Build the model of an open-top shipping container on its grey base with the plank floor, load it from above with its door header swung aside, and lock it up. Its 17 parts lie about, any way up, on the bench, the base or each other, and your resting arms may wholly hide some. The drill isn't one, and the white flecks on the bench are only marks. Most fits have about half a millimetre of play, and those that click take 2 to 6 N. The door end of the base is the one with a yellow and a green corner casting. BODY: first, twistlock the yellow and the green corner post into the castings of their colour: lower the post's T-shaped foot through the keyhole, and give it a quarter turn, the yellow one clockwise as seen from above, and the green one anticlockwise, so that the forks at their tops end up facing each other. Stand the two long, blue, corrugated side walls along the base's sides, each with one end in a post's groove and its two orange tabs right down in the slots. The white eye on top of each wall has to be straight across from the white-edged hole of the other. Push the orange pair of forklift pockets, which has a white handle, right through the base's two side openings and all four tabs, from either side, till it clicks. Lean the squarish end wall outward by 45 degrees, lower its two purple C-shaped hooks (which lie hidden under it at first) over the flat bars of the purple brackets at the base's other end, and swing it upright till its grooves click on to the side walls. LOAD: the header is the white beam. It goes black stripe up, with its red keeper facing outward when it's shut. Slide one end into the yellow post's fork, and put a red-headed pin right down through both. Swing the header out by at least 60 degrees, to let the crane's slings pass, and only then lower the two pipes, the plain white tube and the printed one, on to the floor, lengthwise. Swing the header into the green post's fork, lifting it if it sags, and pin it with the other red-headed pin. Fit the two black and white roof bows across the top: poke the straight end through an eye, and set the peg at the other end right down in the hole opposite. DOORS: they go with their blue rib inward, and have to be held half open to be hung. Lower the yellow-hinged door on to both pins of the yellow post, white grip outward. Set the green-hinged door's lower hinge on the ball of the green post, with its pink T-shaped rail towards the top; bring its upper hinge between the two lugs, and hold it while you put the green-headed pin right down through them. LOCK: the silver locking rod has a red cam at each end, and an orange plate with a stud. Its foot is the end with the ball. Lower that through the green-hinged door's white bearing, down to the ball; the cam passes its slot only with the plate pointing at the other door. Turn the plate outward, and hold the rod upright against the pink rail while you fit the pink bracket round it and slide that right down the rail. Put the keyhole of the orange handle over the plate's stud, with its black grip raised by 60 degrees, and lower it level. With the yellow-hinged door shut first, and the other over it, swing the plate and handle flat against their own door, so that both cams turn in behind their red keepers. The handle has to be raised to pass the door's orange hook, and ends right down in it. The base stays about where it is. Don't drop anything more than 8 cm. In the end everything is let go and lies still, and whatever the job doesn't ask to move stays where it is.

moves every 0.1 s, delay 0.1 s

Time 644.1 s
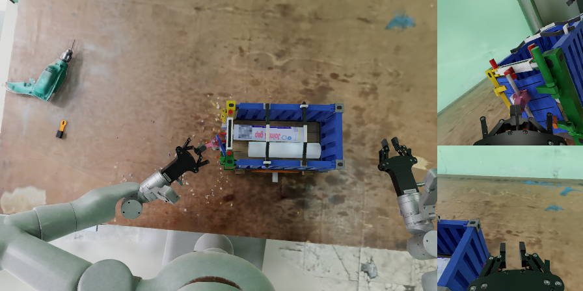C583 R613725281485526595599502515020e619667148 L495749280577492563560540431000e383708221

L506501507
L504501505
L504501505
L504501506
L505500506
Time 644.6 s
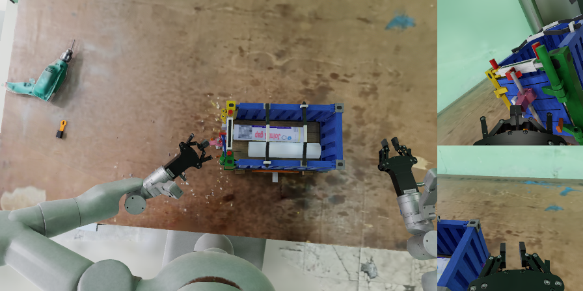C583 R613725281485526595599502515020e619667148 L497749283577492563560540431000e384709223

L504500505e502506500
L502500502e500505498
L500503500
L500503500
hold
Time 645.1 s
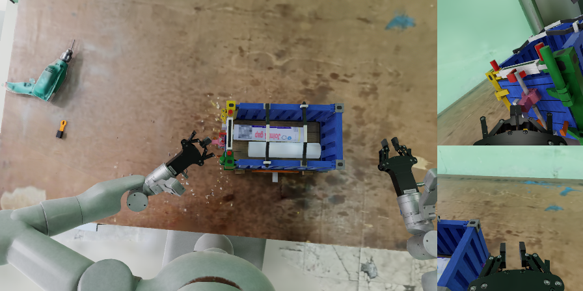C583 R613725281485526595599502515020e619667148 L498749284577492563560541431000e385711224

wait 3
L501501499
L502500499
L502500500
L502499500
L502499500
L502499500
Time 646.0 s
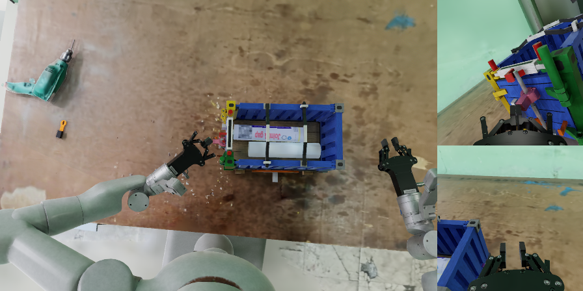C583 R613725281485526595599502515020e619667148 L499750284578492563560541431000e385711224

L502499500
L502499500
L502499500
hold
hold
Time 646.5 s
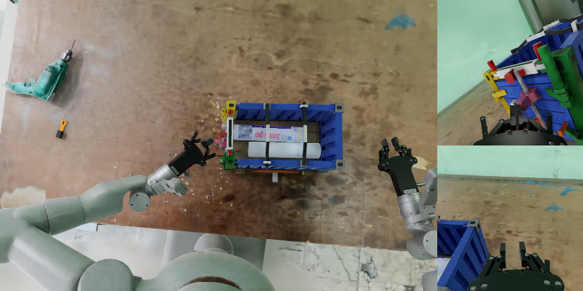C583 R613725281485526595599502515020e619667148 L500749284577492563560540431000e385711223

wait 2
L495500500
L488500500
L482502495
L481503489
L482504486
L481504486
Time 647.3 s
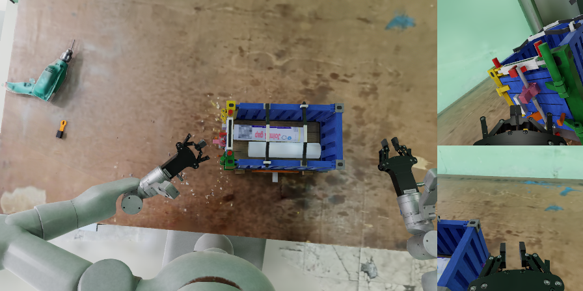C583 R613725281485526595599502515020e619667148 L492749280578491562560541431000e383708220

L491509499497504502500
L501514512494509503500
L504511519495511502500
L504508519496511502500
L504509516495511501500
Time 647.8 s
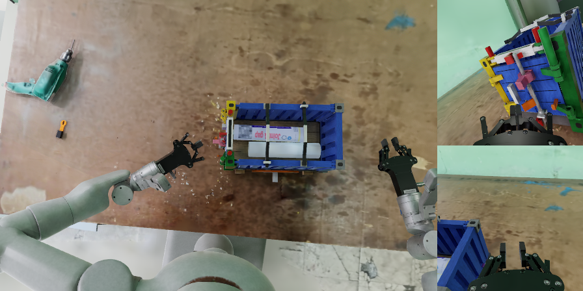C583 R613725281485526595599502515020e619667148 L493756284586500550547535419000e383707221

L503508514495512500500
L503508512496512500500e508509511
L502509512497512500500e509510512
L501509510497512499500
L500508509498512499500
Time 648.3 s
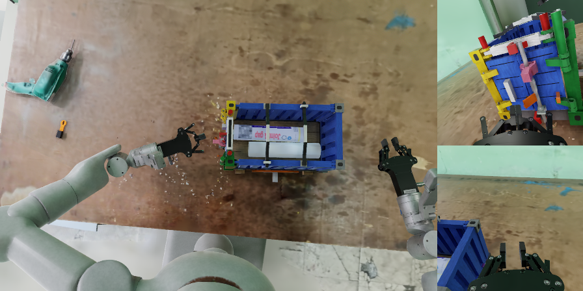C583 R613725281485526595599502515020e619667148 L495760288596502529527527408000e387710227

L500504507499507499500
L500504505500507499500
L500505504500509499500
L500505506500508499500
L500504506501509499500
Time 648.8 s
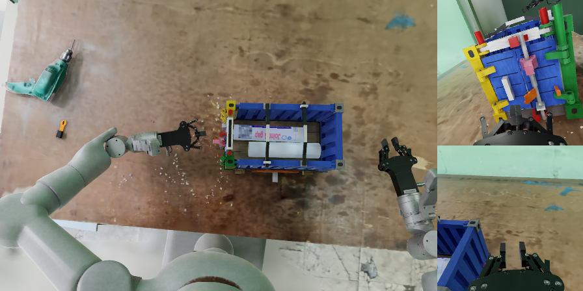C583 R613725281485526595599502515020e619667148 L495762291599500514514525404000e392714234

L499503506502511499500
L499502507502507499500e512512507
L500500506e504509500
L499502501
hold
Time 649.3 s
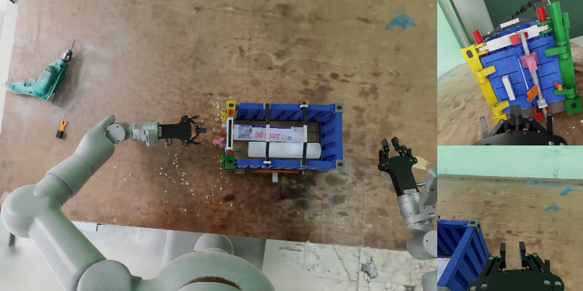C583 R613725281485526595599502515020e619667148 L495762292600498504504526404000e397717238

hold
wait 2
L508501501
L517500502
L523499501
L523498500
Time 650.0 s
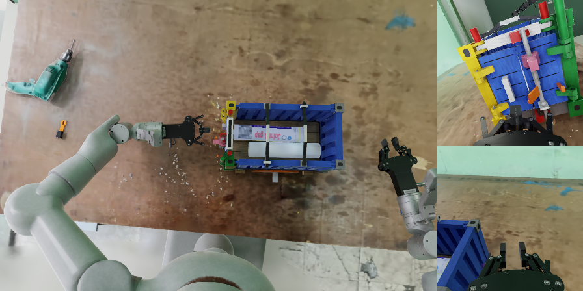C583 R613725281485526595599502515020e619667148 L500763293600498504504526404000e398718238

L515498493
L508498487
L497500487e490501489
L489501488e489501487
L489500489
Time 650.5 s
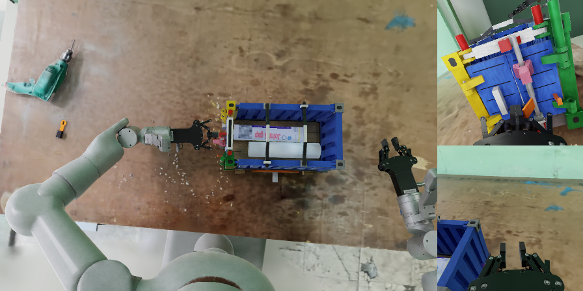C583 R613725281485526595599502515020e619667148 L503763288600498504504526404000e397719237

L494499488
L500499487
L504501487
L506502487
L505501489
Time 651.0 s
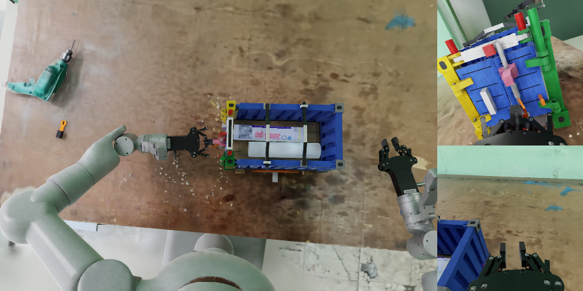C583 R613725281485526595599502515020e619667148 L503762282600498504504527404000e394718234

L504501491
L502501495
L502501495
L501500493e497503494
L501500492e496503493
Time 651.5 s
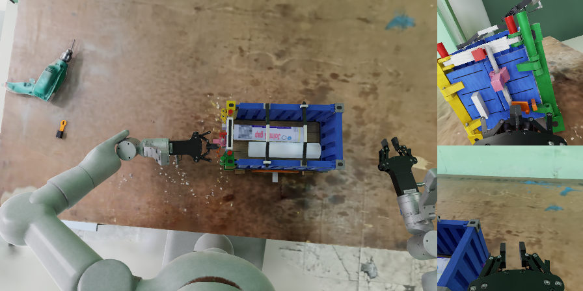C583 R613725281485526595599502515020e619667148 L504763279600498504504526404000e393718233

L501499493
L501499496
hold
hold
hold
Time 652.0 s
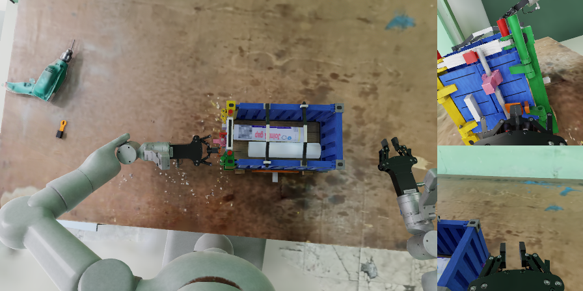C583 R613725281485526595599502515020e619667148 L504762277600498504504526404000e392719231

L501500501
L502500501
L503500500
L503500500
L503500500
L503500500
L503500500
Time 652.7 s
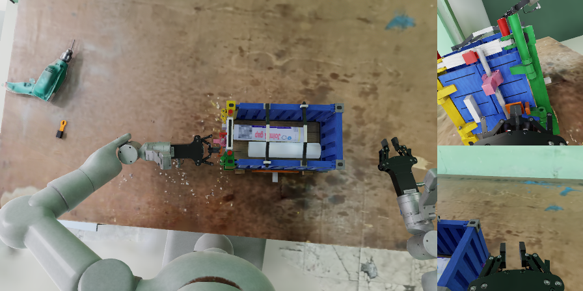C583 R613725281485526595599502515020e619667148 L505762277600498504504526404000e393719231

L503500500501500501500
L502499500
L501498501
L500498502
hold
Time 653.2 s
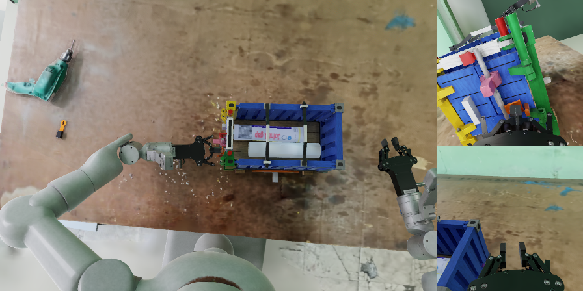C583 R613725281485526595599502515020e619667148 L506763277600499504504527404000e393719231

hold
hold
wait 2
R485497502499496498500 L496500500
R471493505498491497500 L491500499
R463489507498488496500 L488500499
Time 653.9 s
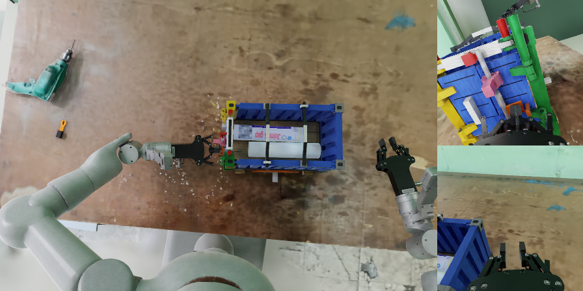C583 R608724282480529594598500521020e619668149 L505762277600499504504527404000e392718231

R462489507499487495500 L486501499
R462489507499486495500e507516502 L484502499
R468491506499488496500e507518503 L485503499
R468488509501488495500 L484503498
R466489510500486493500 L482503498
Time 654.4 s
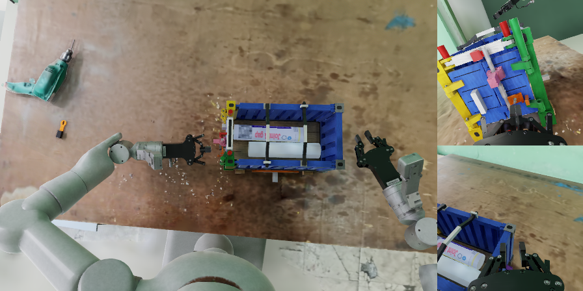C583 R591720284463534586590491542020e622673151 L498761277600499504504528404000e390716228

R473492508500489495500 L486504498
R474493510500489495500 L480506493504501504525e491497487
R469495512499487494500 L470508487510503507525e486492481
R474494511500490496500 L474505491508502506519
R473495511499489496500 L478505492508502507500
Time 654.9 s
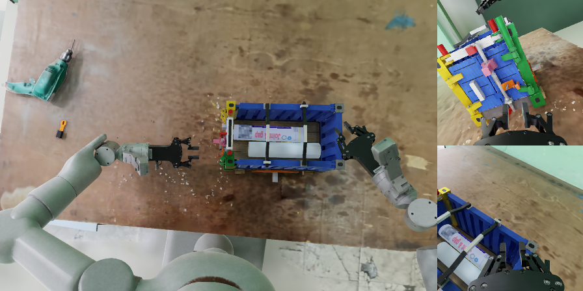C583 R577717289450540577579483560020e626683160 L486764275600505502499536407023e385713223

R468497512498486493500 L475507490511503509500
R472493511500489496500 L479504495508502506500
R470493511500490496500 L480503495508502507500
R467496511498488493500 L475506493511503509500
R471492509499489496500 L480503496508502506500
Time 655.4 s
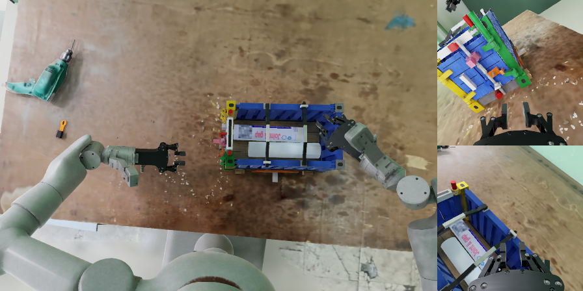C583 R564718293442552563562477575020e628698176 L475767270598520498488551415023e381708218

R470491509499489495500 L481504497508503507500
R467497508498487491500 L476506495511504510500
R471494506499490495500e493504534 L481503498508502507500
R472494505498491494500 L481503498508503507500
R469498504496488490500 L476506497511504510500
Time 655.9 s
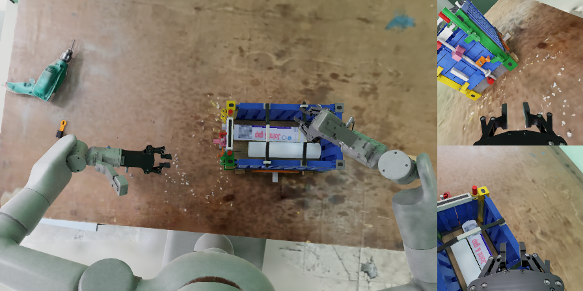C583 R552718296440562551545475585020e624704196 L465770268594534496475560424023e379702213

R459496502497485489500 L470506499512504512500
R460495501497486488500 L470506499511505512500
R461497497496487487500 L469505501512505512500
R462497496496487487500 L469505502512506512500
R463498493495487486500e478461534 L469504503511506513500
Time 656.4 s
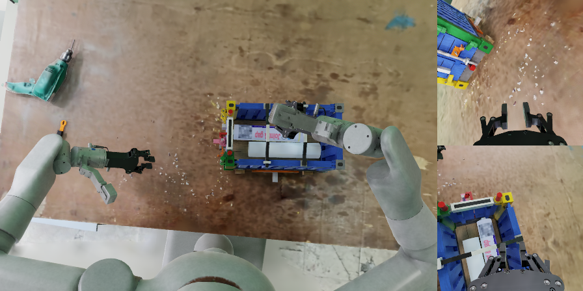C583 R534719295445578530518476595020e615696216 L449774268583555497454567441023e377696207

R464499491495488485500e476456531 L468504505511505513500
R467498489496488484500 L467503505511506513500
R467498487496488485500 L466502505510506513500
R478499492498493491500 L466501508510506513500
R491498498500498497500e493479501 L465501508510506513500
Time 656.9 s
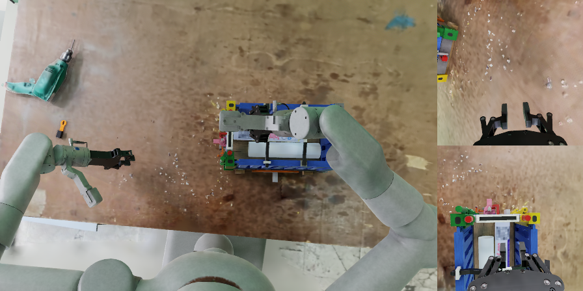C583 R519719289461591514495482598020e604681228 L432777271567574501432562460023e376692203

Re501481495 L480500506506504507500
R503498502 L479499506505504507500
R502498501 L471500508507506511500
R500500501 L478499507506503508500
Re500484495 L478498507505504508500
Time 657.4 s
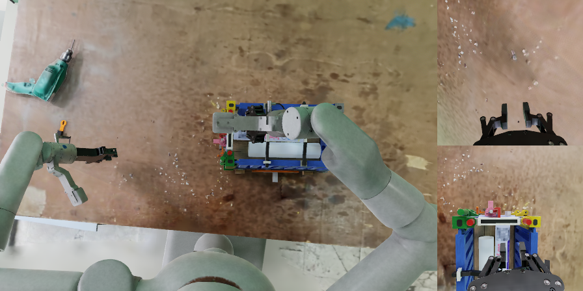C583 R519719289461591514495482598020e603676228 L419777274554584506420553472023e375690201

Re500480493 L470499508506506511500
R503498502 L477497508505504508500
L477497508505504508500
L470498510506506511500e500493500
Re499484494 L476497508505504508500e500493500
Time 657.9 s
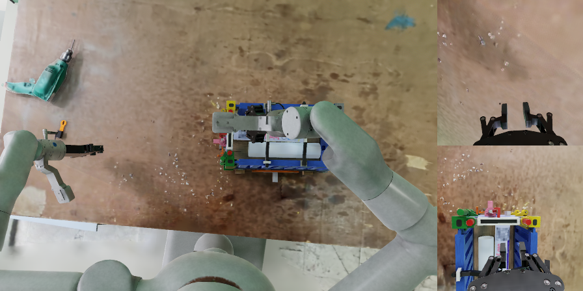C583 R518719289461591514495482598020e603672227 L405776279539592511409540486023e375689200

Re499482493 L476499505503505508500
R503498502 L468499507504507511500
R500499500 L476498508504505508500
L478496509504506508500
L471496511505508511500
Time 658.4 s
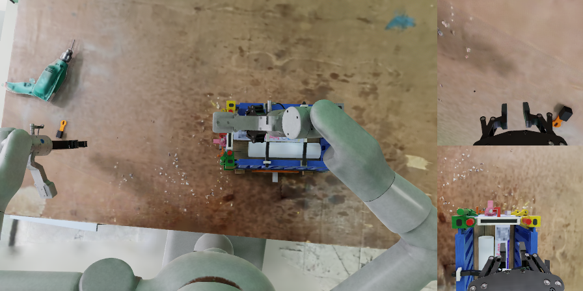C583 R519719289461591514495482598020e603668225 L391775282524596514403525498023e375688200

Re498487495 L479496509504506507500
Re498486495 L483497508502506506500
L480497509502507508500
L482497509503506507500
L489498506502504504500
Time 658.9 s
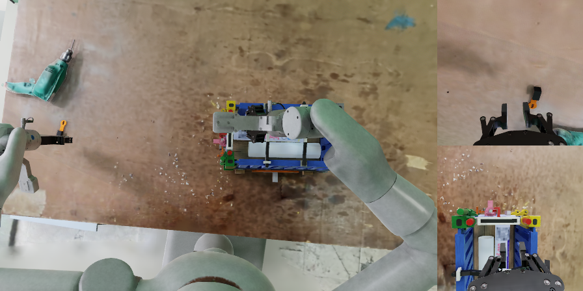C583 R519719289461591515495482598020e602665224 L380773287512598517401510511023e375690202

L491499504501504503500
Re498490496 L491499504500504504500
Re498489496 L491499504500504504500
L494500503501503502500
L495500503501503502500
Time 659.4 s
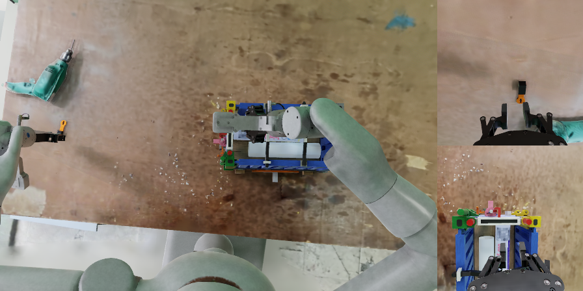C583 R519719289461591514495482598020e602663224 L375772290507598518402504517023e375691203

L494500501500503503500
L495500501500502502500
L495500502500502502500
Re498491497 L496501502
Re498492497
